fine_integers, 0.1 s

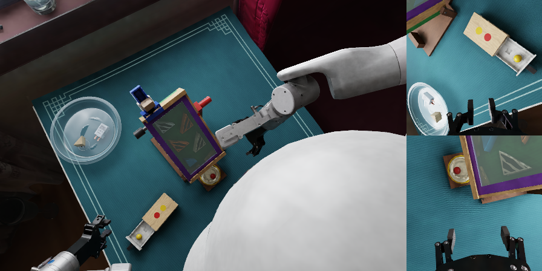R 233 -143 144, 4 33 -94, 100 -2 3, 70. L 219 297 149, 27 -46 -85, -73 47 -49, 24. Camera 124 56 916, 22 -14 -97, -52 -86 0
23282,-14260,14362,-20660,-20388,-3851,7028,21878,29696,14906,-13397,26608,-8591,2364

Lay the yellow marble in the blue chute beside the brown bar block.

23282,-14256,14358,-20676,-20375,-3852,7060,21441,29880,14487,-14336,26375,-8464,2270
